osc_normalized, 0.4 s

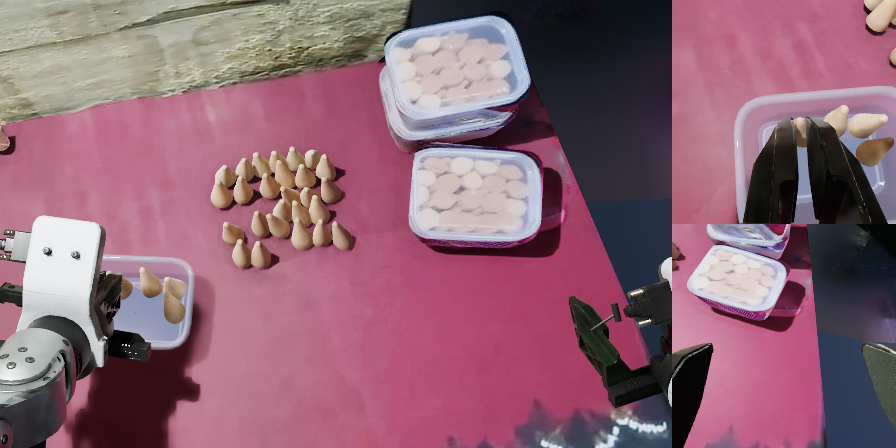R 306 -206 144, 77 23 -60, 29 -96 1, 82. L 337 196 42, 70 -10 -71, -14 -99 0, 7. Camera 115 3 746, 37 1 -93, 2 -100 0

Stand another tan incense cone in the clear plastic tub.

[0.000, 0.000, 0.000, 0.000, 0.000, 0.000, -1.00, -0.001, -0.002, -0.005, -0.003, 0.001, 0.007, 0.52]
